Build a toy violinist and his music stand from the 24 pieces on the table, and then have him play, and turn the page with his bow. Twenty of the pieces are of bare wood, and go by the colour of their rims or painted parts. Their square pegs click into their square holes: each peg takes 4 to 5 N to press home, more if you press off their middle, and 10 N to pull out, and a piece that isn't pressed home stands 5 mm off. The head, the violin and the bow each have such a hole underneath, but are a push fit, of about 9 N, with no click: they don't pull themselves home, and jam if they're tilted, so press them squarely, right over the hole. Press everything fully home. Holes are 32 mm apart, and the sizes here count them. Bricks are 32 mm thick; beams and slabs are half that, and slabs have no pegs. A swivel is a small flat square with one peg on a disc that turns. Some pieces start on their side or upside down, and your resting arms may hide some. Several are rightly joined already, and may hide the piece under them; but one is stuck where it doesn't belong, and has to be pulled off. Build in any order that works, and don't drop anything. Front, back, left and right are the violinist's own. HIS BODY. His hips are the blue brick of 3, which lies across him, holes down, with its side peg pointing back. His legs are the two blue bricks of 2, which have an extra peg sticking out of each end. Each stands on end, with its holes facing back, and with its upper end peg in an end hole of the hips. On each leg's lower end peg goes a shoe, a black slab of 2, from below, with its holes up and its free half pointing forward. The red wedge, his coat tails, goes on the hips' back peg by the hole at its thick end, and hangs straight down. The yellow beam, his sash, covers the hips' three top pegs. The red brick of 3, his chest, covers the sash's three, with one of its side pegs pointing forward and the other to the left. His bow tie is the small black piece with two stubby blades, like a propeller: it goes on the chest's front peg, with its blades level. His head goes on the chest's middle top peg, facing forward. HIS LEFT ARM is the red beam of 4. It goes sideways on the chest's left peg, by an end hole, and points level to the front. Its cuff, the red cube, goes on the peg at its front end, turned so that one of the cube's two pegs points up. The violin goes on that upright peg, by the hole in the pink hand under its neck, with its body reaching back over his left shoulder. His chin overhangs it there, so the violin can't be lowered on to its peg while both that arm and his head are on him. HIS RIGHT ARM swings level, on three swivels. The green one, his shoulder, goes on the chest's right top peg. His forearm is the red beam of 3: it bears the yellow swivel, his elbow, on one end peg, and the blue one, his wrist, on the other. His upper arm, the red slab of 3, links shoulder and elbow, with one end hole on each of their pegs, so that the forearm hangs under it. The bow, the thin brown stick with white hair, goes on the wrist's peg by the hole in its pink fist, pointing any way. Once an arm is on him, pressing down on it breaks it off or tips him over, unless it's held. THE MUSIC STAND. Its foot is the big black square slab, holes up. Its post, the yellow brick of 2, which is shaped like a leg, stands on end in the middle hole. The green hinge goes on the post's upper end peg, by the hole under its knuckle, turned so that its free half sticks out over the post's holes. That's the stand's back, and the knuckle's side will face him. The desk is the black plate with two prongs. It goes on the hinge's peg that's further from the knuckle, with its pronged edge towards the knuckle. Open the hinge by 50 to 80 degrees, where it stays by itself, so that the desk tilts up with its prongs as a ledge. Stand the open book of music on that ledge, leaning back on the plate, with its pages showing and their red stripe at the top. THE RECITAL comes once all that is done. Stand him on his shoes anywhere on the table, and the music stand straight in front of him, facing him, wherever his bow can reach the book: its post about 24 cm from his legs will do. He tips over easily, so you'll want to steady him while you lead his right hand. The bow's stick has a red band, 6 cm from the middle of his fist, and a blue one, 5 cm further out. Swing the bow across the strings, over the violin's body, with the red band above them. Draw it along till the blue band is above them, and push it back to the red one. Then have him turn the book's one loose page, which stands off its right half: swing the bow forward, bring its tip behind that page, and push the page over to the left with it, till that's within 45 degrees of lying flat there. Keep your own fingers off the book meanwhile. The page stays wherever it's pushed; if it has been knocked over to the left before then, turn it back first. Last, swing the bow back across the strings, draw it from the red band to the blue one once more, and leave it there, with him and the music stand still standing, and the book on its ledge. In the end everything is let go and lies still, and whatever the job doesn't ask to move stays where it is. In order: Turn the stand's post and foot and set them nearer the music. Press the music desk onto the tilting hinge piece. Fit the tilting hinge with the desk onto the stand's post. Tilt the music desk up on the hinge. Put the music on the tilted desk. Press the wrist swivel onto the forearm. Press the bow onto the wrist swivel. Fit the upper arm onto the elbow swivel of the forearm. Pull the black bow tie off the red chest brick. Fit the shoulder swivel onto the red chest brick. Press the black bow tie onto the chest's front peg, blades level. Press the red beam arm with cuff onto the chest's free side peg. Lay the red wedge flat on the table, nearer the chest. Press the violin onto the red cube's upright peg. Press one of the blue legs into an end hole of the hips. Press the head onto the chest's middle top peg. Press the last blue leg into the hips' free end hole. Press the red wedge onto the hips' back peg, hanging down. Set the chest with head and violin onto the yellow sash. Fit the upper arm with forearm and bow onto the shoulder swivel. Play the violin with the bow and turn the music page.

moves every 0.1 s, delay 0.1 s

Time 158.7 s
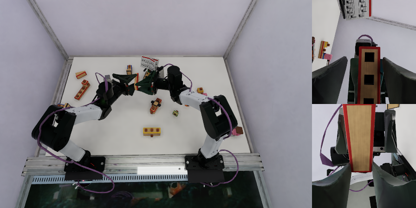C561 R479674376404513525509598482031 L477680390553510584492402517054

L492488488
L491488487
L492488487
L491489486
L491490485
